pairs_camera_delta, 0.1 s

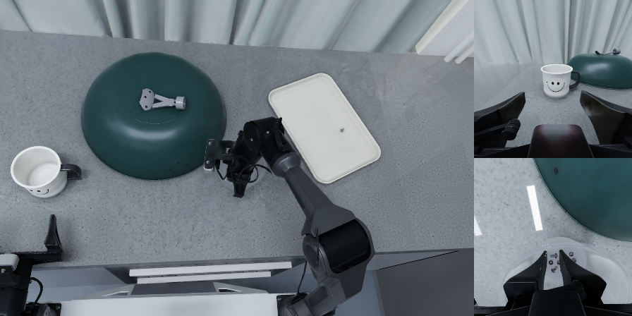R -13 40 901, -29 40 87, 7 -90 43, 21. L -426 128 729, -9 -87 49, 98 0 19, 100. Camera 847, 16 -40 -90

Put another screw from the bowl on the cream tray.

R: position x=+0 y=+0 z=+1 rotation rx=-0.2 ry=+0.1 rz=-0.1 | L: position x=+0 y=+0 z=+0 rotation rx=+0.0 ry=+0.1 rz=+0.0
